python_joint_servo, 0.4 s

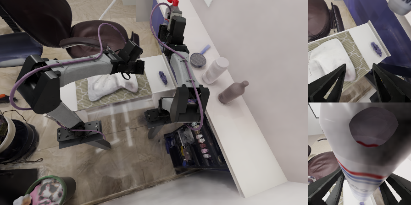R joints -12 60 46 -5 4 1, 360 -313 307, 92 -25 -31, -26 -97 0, 67. L joints -58 93 67 -25 -8 -33, 246 -126 171, 45 -45 -77, -44 -86 25, 59. Camera -209 -23 780, 35 -21 -91, -25 -96 13
right.servo_j([-0.203, 1.042, 0.811, -0.081, 0.063, 0.022])
right.gripper.move(0.067)
left.servo_j([-1.018, 1.630, 1.164, -0.428, -0.140, -0.581])
left.gripper.move(0.059)

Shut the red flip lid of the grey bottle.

right.servo_j([-0.199, 1.033, 0.746, -0.007, -0.171, -0.051])
right.gripper.move(0.026)
left.servo_j([-0.893, 1.365, 0.960, -0.318, -0.045, -0.264])
left.gripper.move(0.060)
